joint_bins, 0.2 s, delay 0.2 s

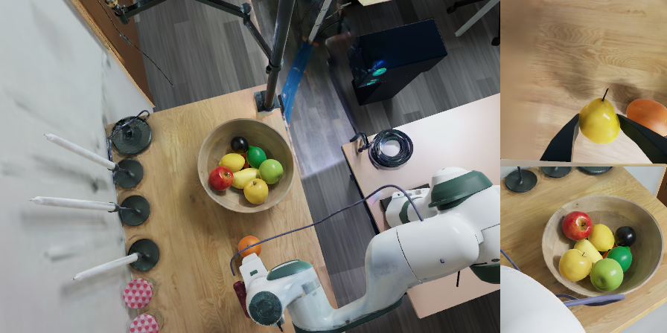R joints -11 14 13 -111 -3 124 42, 600 28 77, -2 4 -100, 12 -99 -5, 72. Camera 580 -165 1107, -6 -17 -98, -95 32 0

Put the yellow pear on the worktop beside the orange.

128 130 128 126 128 132 128 203
